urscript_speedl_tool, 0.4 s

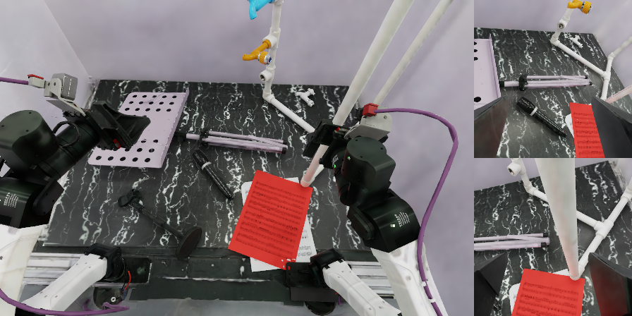R 233 518 344, 10 26 96, 98 15 -14, 86. L -225 474 361, 44 14 89, 84 -41 -35, 86. Camera 878, 2 87 49, 100 -3 0

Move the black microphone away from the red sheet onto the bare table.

speedl(in_tool([-0.048, -0.074, -0.008, 0.11, -0.15, -0.13]), a=5) # right
rq_move(65) # right
speedl(in_tool([0.000, 0.000, 0.000, 0.00, 0.00, 0.00]), a=5) # left
rq_move(0) # left
